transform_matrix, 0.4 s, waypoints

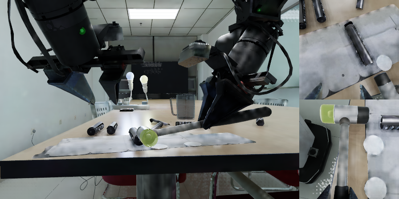R 284 -103 56, -15 58 -80, 97 22 -3, 17. L 273 73 93, 69 -15 -71, -21 -98 0, 38. Camera -46 -13 97, 100 2 -2, 2 -100 -1
right matrix: -0.164 0.974 -0.154 0.284 0.782 0.224 0.582 -0.103 0.601 -0.025 -0.799 0.056; gripper: 0.017
left matrix: 0.692 -0.210 0.690 0.273 -0.149 -0.978 -0.148 0.073 0.706 -0.001 -0.708 0.093; gripper: 0.038

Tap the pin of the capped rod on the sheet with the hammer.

right matrix: -0.168 0.975 -0.145 0.286 0.769 0.222 0.599 -0.098 0.617 -0.011 -0.787 0.050; gripper: 0.000
left matrix: 0.693 -0.210 0.690 0.273 -0.149 -0.978 -0.147 0.073 0.706 -0.001 -0.709 0.093; gripper: 0.039
